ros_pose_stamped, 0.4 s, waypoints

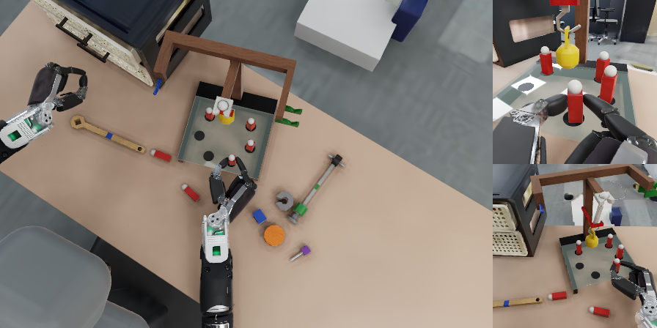R 450 -115 59, 90 40 -18, 40 -91 0, 15, tips 23 30 158, 9 54 148, -2 34 79, -16 33 80, -26 24 71. L 494 285 95, 80 -16 -58, 56 54 63, 1, tips -24 40 154, -10 48 144, 2 34 81, 17 32 80, 27 23 72. Camera 226 -231 1097, 21 8 -97, 39 -92 1
right_pose: {position: {x: 0.4500, y: -0.1145, z: 0.0593}, orientation: {x: -0.750, y: -0.159, z: -0.628, w: 0.132}}
right_gripper: {position: 0.0148}
right_thumb: {thumb_x: 0.0231, thumb_y: 0.0303, thumb_z: 0.1580}
right_index: {index_x: 0.0090, index_y: 0.0539, index_z: 0.1483}
right_middle: {middle_x: -0.0019, middle_y: 0.0339, middle_z: 0.0792}
right_ring: {ring_x: -0.0161, ring_y: 0.0332, ring_z: 0.0797}
right_little: {little_x: -0.0257, little_y: 0.0244, little_z: 0.0713}
left_pose: {position: {x: 0.4936, y: 0.2846, z: 0.0946}, orientation: {x: 0.452, y: 0.764, z: 0.152, w: 0.435}}
left_gripper: {position: 0.0005}
left_thumb: {thumb_x: -0.0239, thumb_y: 0.0401, thumb_z: 0.1544}
left_index: {index_x: -0.0100, index_y: 0.0480, index_z: 0.1443}
left_middle: {middle_x: 0.0015, middle_y: 0.0338, middle_z: 0.0807}
left_ring: {ring_x: 0.0170, ring_y: 0.0323, ring_z: 0.0803}
left_little: {little_x: 0.0265, little_y: 0.0234, little_z: 0.0718}

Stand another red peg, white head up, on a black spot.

right_pose: {position: {x: 0.4501, y: -0.1146, z: 0.0589}, orientation: {x: -0.749, y: -0.159, z: -0.629, w: 0.132}}
right_gripper: {position: 0.0313}
right_thumb: {thumb_x: 0.0231, thumb_y: 0.0301, thumb_z: 0.1580}
left_pose: {position: {x: 0.4936, y: 0.2846, z: 0.0946}, orientation: {x: 0.452, y: 0.764, z: 0.153, w: 0.435}}
left_gripper: {position: 0.0000}
left_thumb: {thumb_x: -0.0239, thumb_y: 0.0394, thumb_z: 0.1548}
left_index: {index_x: -0.0100, index_y: 0.0476, index_z: 0.1441}
